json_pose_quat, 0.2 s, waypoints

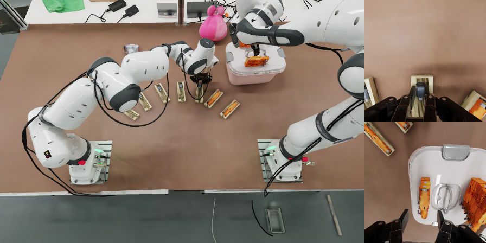R 478 -371 279, 3 -43 -90, 100 8 0, 53. L 429 -105 34, 2 0 -100, -14 -99 -1, 17. Camera -233 21 1052, 38 -1 -93, -2 -100 0
{"right": {"position": [0.478, -0.371, 0.279], "rotation": [0.159, 0.663, 0.716, -0.150], "gripper": 0.053}, "left": {"position": [0.429, -0.105, 0.034], "rotation": [0.003, -0.997, 0.072, -0.008], "gripper": 0.017}}

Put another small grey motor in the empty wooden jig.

{"right": {"gripper": 0.052}, "left": {"position": [0.428, -0.105, 0.038], "rotation": [0.000, -0.998, 0.067, 0.002], "gripper": 0.000}}
